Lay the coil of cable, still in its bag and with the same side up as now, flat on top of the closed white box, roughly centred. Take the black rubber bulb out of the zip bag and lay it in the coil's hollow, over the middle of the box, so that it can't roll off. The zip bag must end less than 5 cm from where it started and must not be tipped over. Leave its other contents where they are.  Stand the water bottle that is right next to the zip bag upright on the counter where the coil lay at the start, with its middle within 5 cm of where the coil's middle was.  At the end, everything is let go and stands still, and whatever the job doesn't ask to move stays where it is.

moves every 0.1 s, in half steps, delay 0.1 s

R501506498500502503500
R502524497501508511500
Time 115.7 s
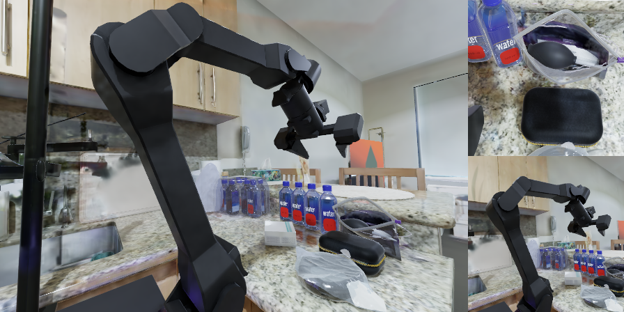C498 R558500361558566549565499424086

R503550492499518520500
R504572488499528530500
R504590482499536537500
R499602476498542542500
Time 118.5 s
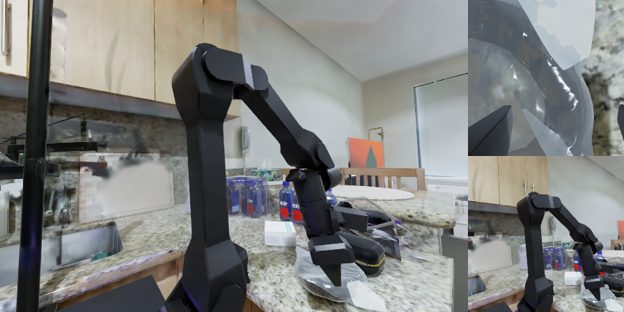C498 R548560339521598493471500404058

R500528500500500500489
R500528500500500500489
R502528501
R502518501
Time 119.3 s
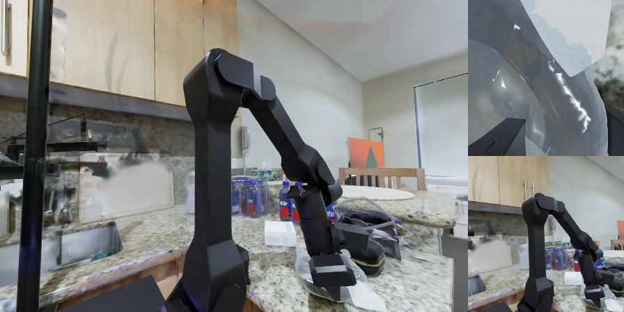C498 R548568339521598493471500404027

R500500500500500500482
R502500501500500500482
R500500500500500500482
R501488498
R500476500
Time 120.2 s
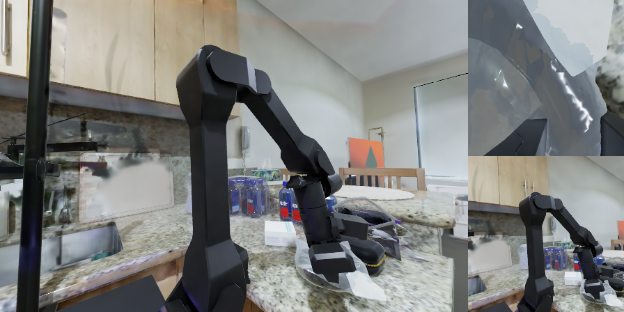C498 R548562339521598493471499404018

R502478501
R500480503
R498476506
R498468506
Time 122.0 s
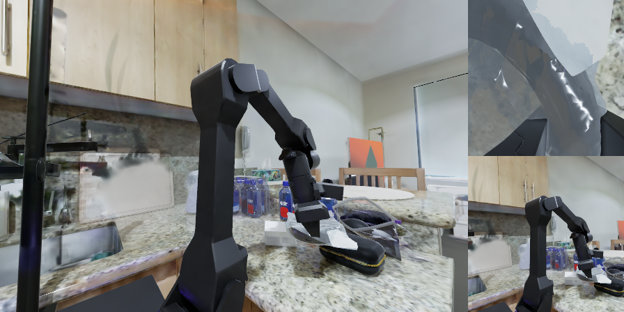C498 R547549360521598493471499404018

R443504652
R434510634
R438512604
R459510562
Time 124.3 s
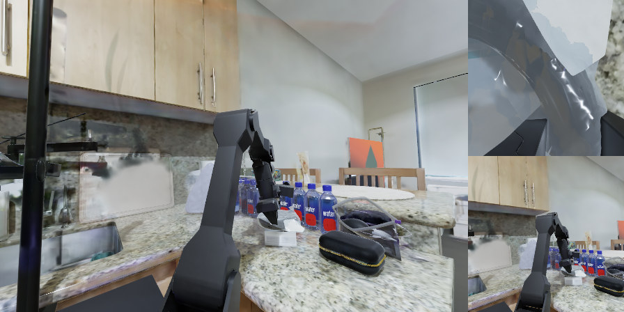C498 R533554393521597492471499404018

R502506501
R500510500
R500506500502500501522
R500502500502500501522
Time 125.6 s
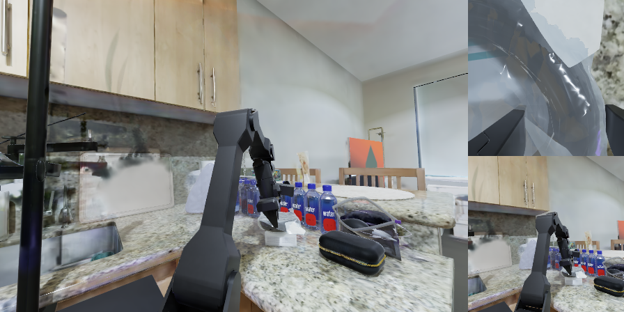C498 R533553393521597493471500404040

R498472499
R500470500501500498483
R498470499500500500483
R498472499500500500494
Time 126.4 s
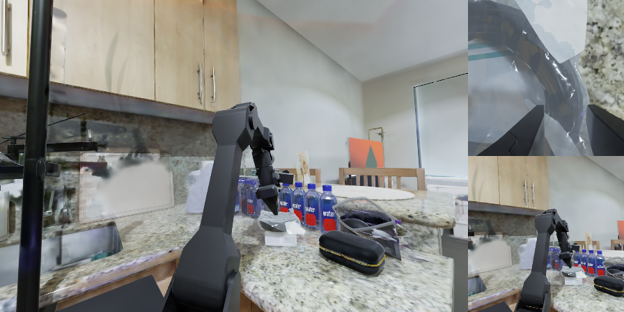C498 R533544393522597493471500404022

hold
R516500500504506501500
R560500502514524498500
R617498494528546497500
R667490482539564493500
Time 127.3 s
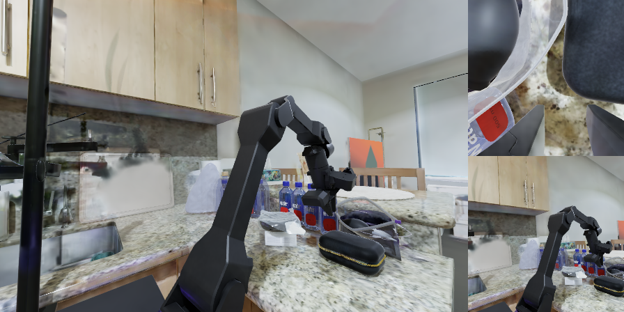C498 R579543384531594512424532443022

R593484444520532491500
R537492479508512496500
R507498498
hold
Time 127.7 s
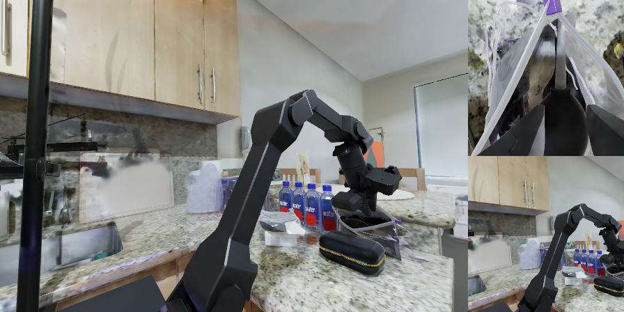C498 R595540375539591516417542464022

hold
hold
hold
R506510502
R510522503
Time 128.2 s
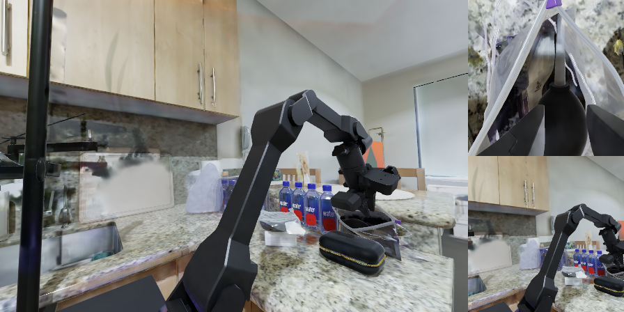C498 R595541375539591516417542464022

R513528503
R513528503500500503500
R512526504
R510526503
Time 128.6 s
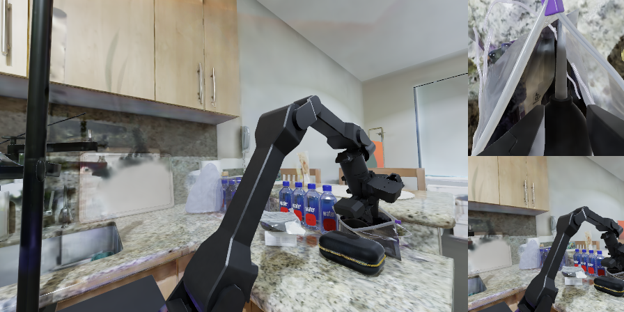C498 R597546375538591516416541464022

R512524504
R512528504
R512528504
R513528506
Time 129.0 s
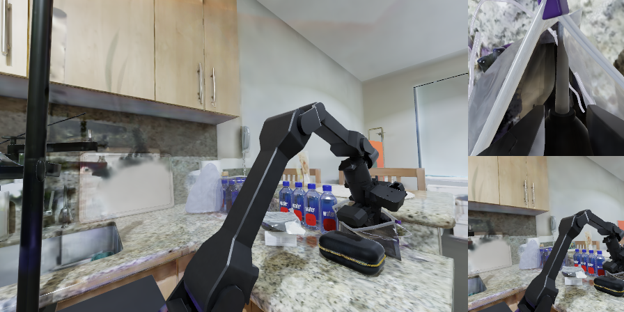C498 R599551376538591516416541464022

R512528507
R512526507
R508514503
R506508502
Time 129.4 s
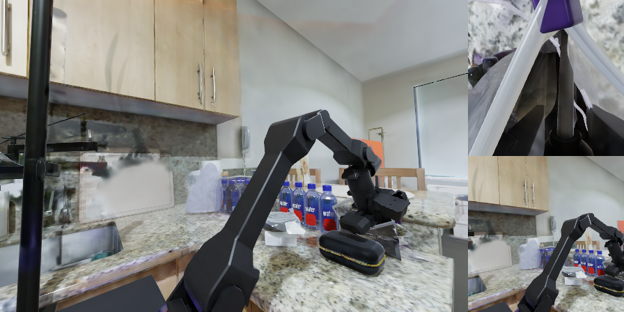C498 R601556377538591516416541464022

R503506502
R506508502
R504508501
R503504500500498500478
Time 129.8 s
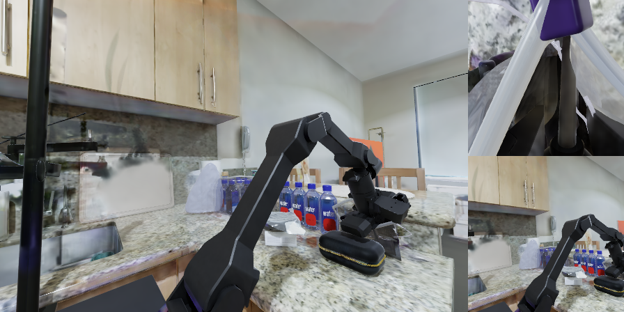C498 R602558378538591516416541464022

R502500501500498500478
R499500502500500500491
R500502500500500500495
R500500500500500500495
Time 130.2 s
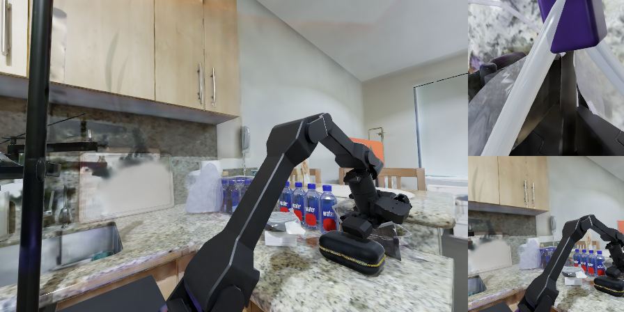C498 R602558378538591516416541463004

R500500500499500502495
R497488498
R494476498
R491472498
R492468497
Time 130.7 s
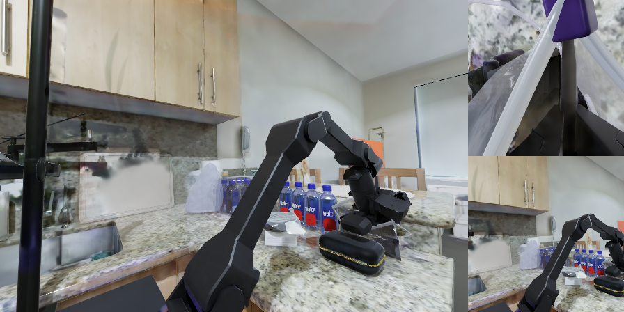C498 R602556377537592516416540463004

R492474497
R491470498
R490470497
R490470497
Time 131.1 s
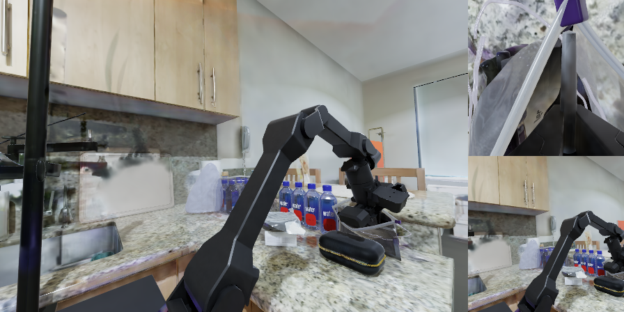C498 R600551376537592516416540463004

R490470497501502498496
R490470497
R488472496
R487474494
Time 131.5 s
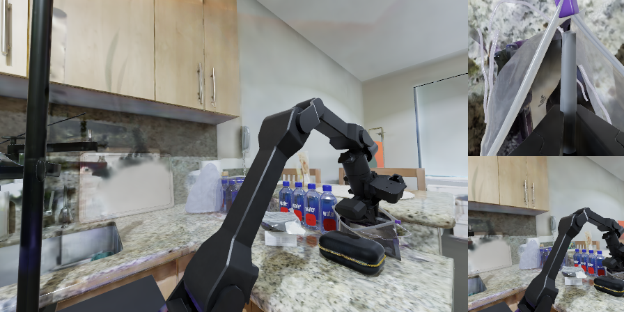C498 R598545376538591516416541464004

R482476494
R479478494
R481478492
R483480492
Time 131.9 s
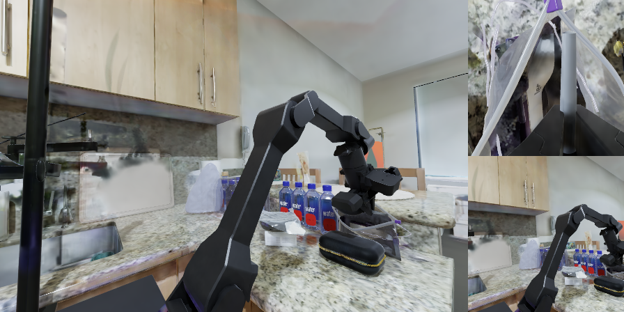C498 R595540375538591516416541464004

R492488497
R497496500
hold
hold
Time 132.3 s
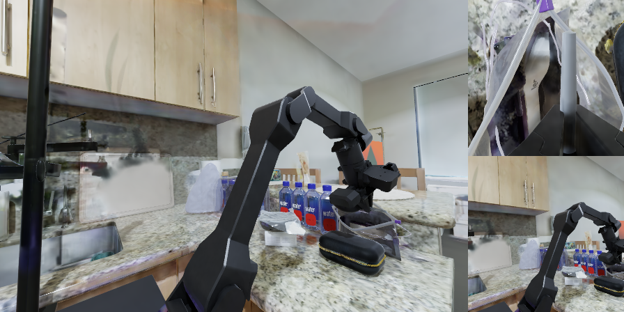C498 R593538374538591516416541464004

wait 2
R493500509497494500496
R470504532493476502496
R437508563489452504496
R409512589486430502496
R386516598486418502496
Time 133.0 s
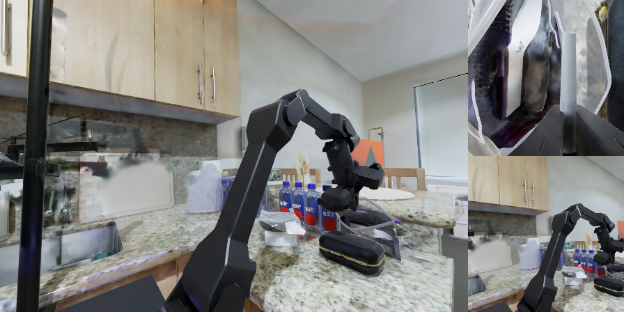C498 R585539382533593519426537445004

R373516596486412502496
R370512586486414502496
R381510569487422500496
R403508551493438499496
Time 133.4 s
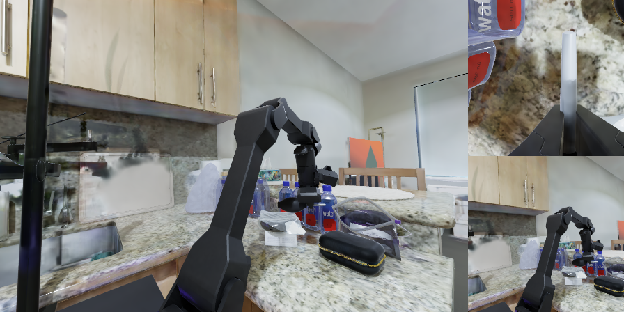C498 R561542400517595526470530409004

R441506530496462499496
R477504510497486500496
R496500502
hold
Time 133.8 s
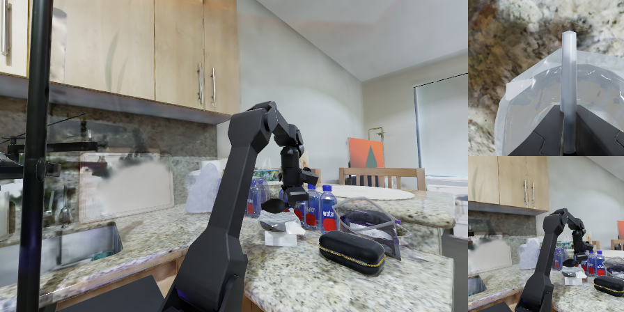C498 R550542405510596526491527404004

hold
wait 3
R500512500
R502522501
R503528500
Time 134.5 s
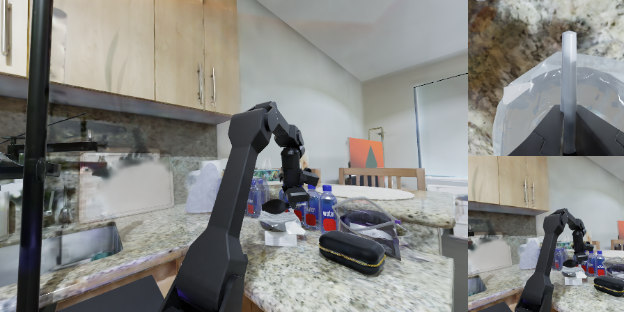C498 R550544405510596526491527404004

R504524498
R503516500
R502510501
R500508500
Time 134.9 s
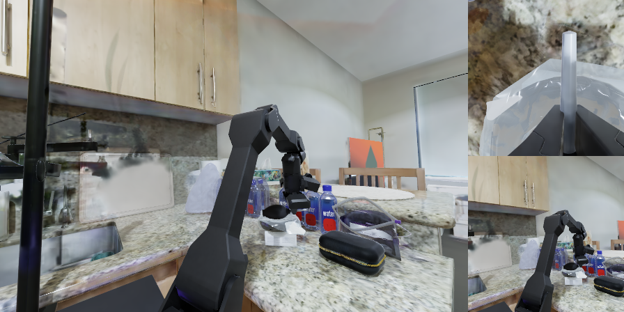C498 R551548405510596526491527404004

R500510500
R500506500500500500514
R500502500500500500514
R500500500500500500513
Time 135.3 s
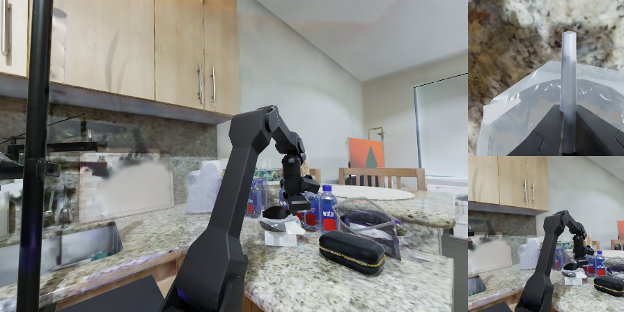C498 R551549405510596526491527404012

hold
hold
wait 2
R498490496500500500510
R498478493500500500510
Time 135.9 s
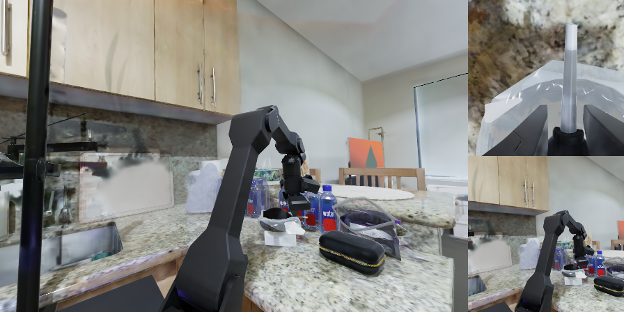C498 R551549405510596526491527404020

R498478493501500498507
R497478495501500498515
R496478492500500500515
R497474490500500500523
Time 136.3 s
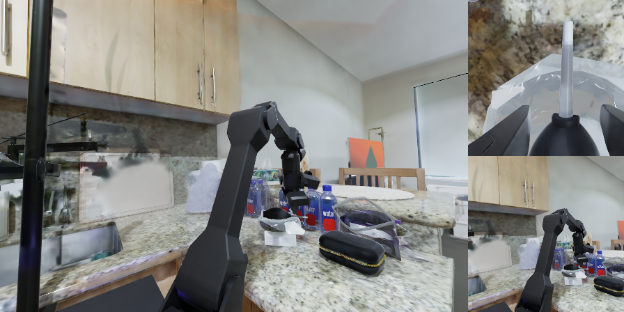C498 R550545404510596526491527404042

R496472492500500500512
R498484496500500500508
R500494500
hold
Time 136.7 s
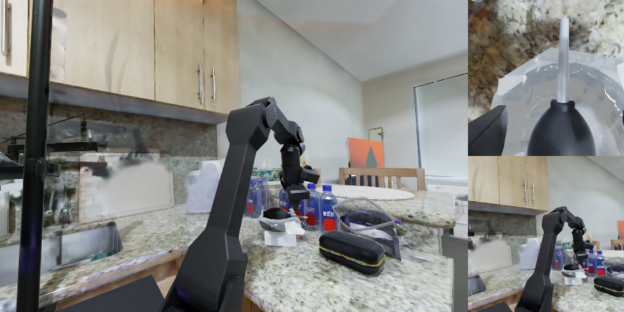C498 R550541403510596526491527404060

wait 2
R503498500501498498500
R510496503504494495500
R518494506506486489500
R528490510508478481500
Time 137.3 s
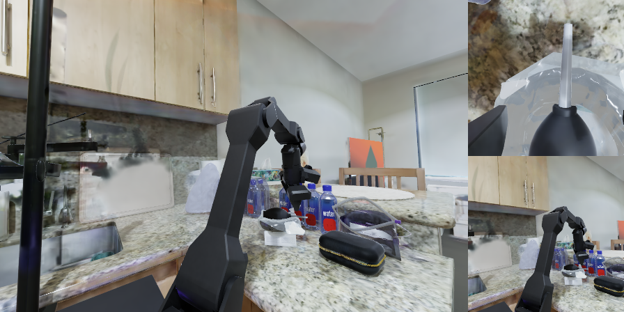C498 R551541403512595528494529404060

R536486513511474473500
R542480515511470467500
R547474515510468462500
R549470516510464459500
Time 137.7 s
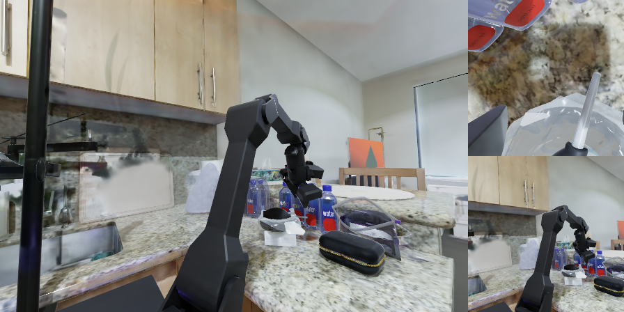C498 R559538406522590539518535408060

R553468511508466455500
R552462508506468451500
R549460506504468450500
R546458503501470450500
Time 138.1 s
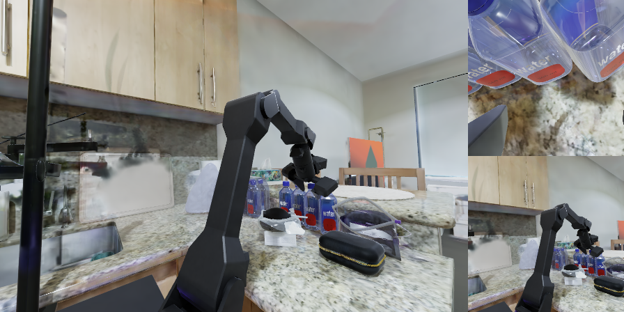C498 R569532409537578551550530419060

R541458500500474452500
R537462496499480456500
R532466495498484460500
R527470496498488468500
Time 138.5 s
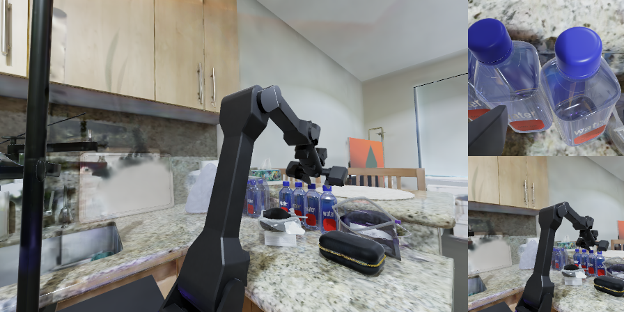C498 R577524409549564559570511430060

R518480496496490476500
R510486497498494486500
R503494500499498494500
hold
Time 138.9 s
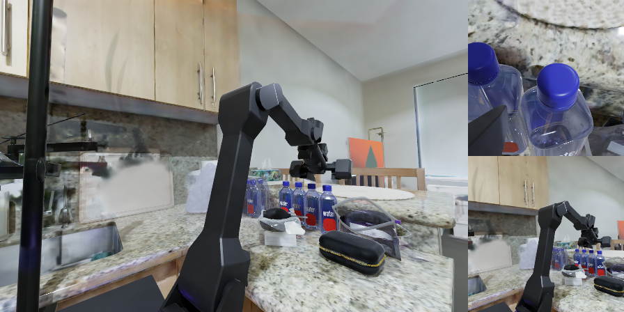C498 R581521409554558562576500434060

hold
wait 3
R505506507500500500494
R512514514500500500494
R513520518
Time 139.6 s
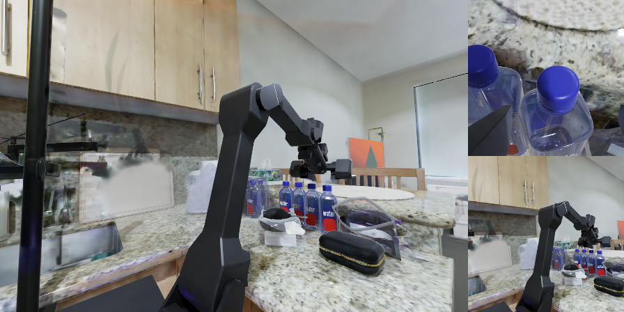C498 R582521409554557562575500434054

R516518518
R513518518
R508512512
R508510512
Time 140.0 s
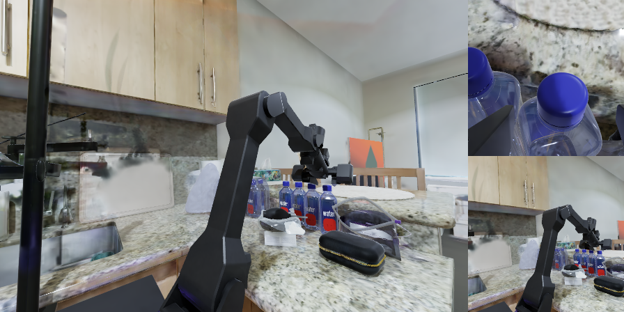C498 R584525413554558562575500434053

R513514516
R518516519
R513514516
R508508509
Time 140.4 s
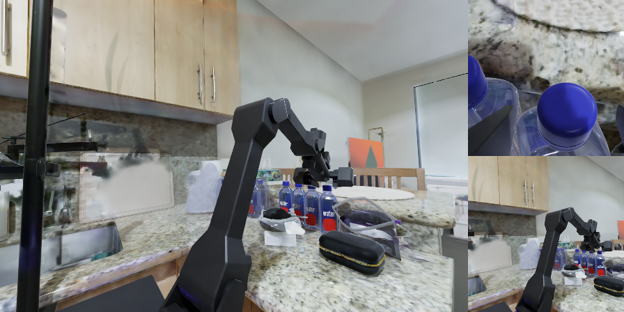C498 R587528416554558562575500434053

R505504507
R502502504501500498460
R502502501500500500460
R501502498500500500460
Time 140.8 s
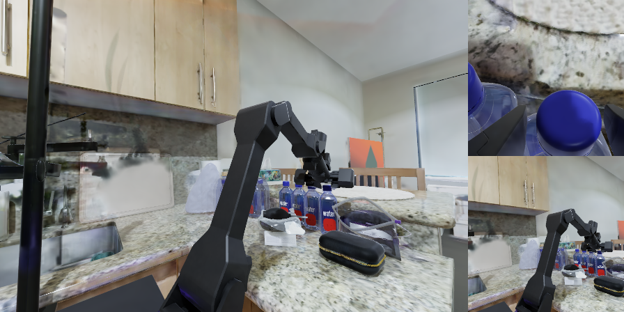C498 R588529417554557562575500434034

R500500500500498500473
R500502500500500500473
R500498500500500500473
R496488499
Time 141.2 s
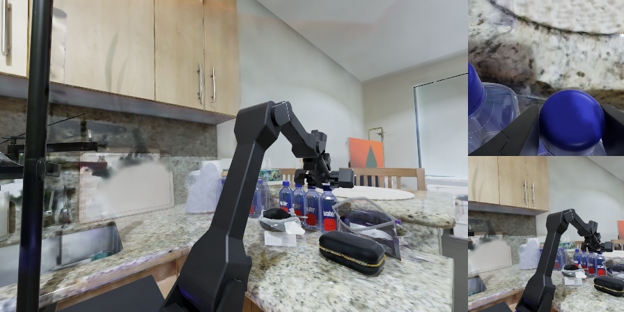C498 R588529417554557562576500435027

R495476496
R494470498
R495464496
R494458498
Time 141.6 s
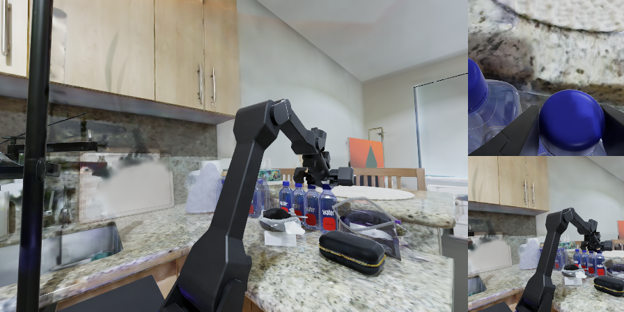C498 R587527416553559561576500435027

R496468499
R492474497
R487474494
R482470494
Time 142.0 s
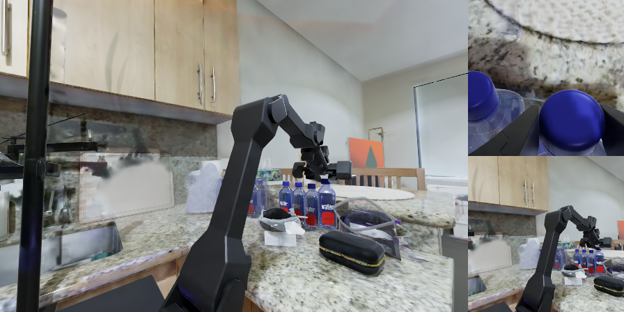C498 R585522416553559561576500435027

R481470492
R481470492
R483470492
R488476493
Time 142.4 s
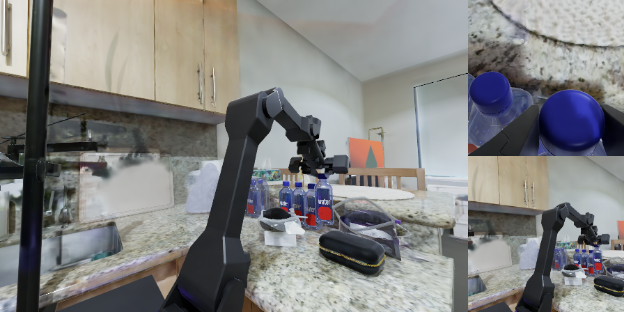C498 R582517414553559561576500435027

R487476494
R485474493
R481470492
R482470491
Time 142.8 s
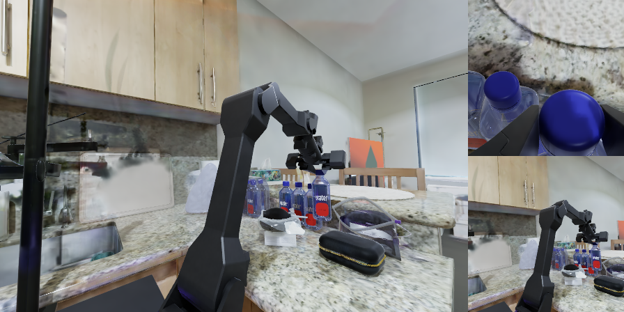C498 R579513413553559561576499435027

R481470492
R488478496
R496488499
R500492500
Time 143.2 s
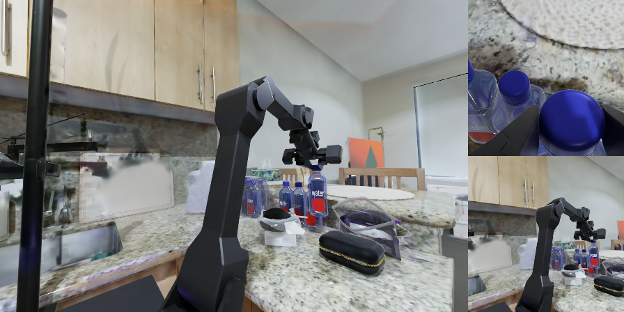C498 R576509412553559561576499435027

R501492498
R500492500
R500494500
R499494502
R500494500
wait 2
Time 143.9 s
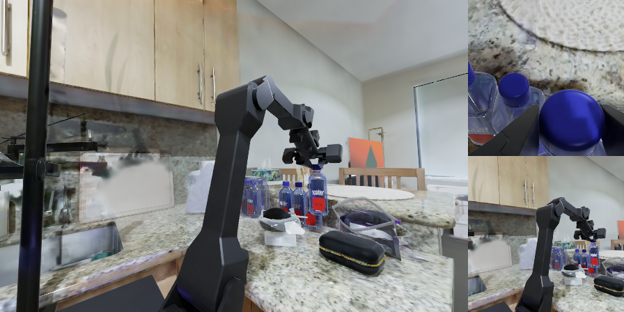C498 R576509412554558561576499435027

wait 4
R499498492
R495494468499502502490
R491488434500506500490
R482486404500510500490
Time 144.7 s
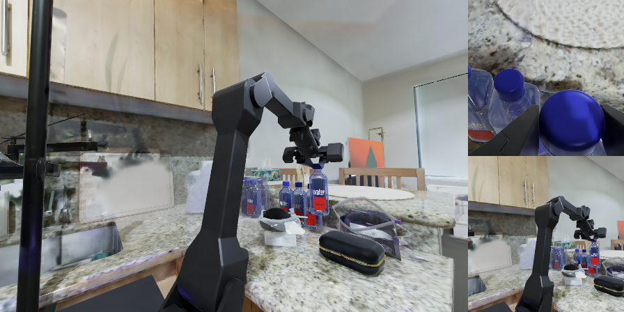C498 R576507407554558561575500434027

R471492382499512502490
R461500369499512502490
R453514366497512500490
R448524369498512499490
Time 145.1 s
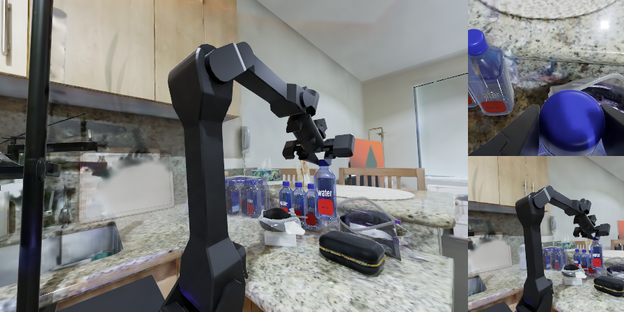C498 R569505383559558556569500427027

R446534381500512500490
R447542396499512502490
R455544416499510502490
R466538440499506502490
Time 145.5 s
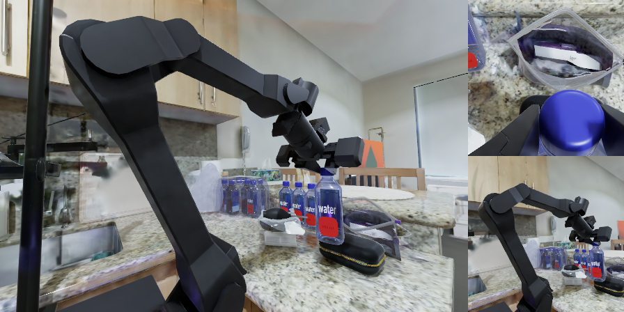C498 R559511360564558551563499422027

R480526464
R492510488
hold
hold
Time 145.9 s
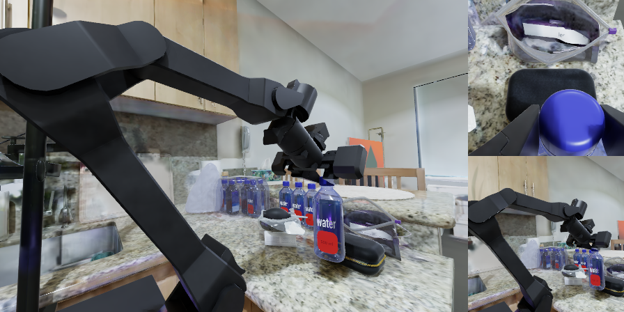C498 R555515354564559549561500421027

hold
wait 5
R500512500
R501524498
R500532500
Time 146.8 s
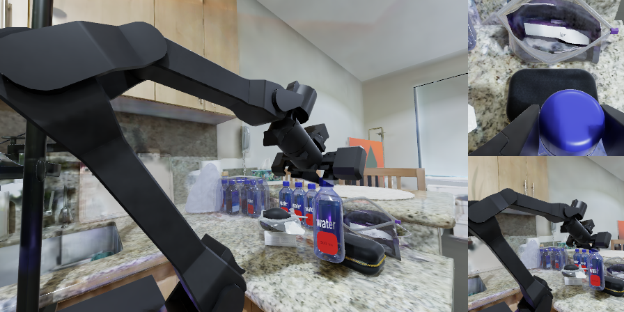C498 R555516354564558550561500421027

R500530500
R500530500
R500530500
R500524500
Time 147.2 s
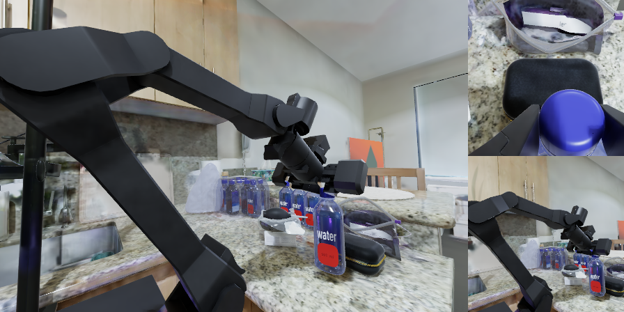C498 R555522354564559549561500421027

R500524500
R502528501
R499522502
R499514502
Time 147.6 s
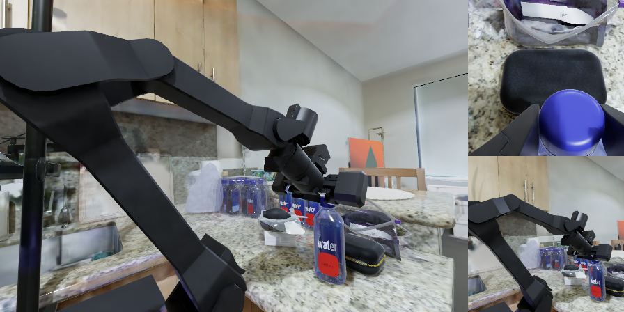C498 R555527354564558549561500421027

R500510500
R500512500
R500512500
R500508500500502500528
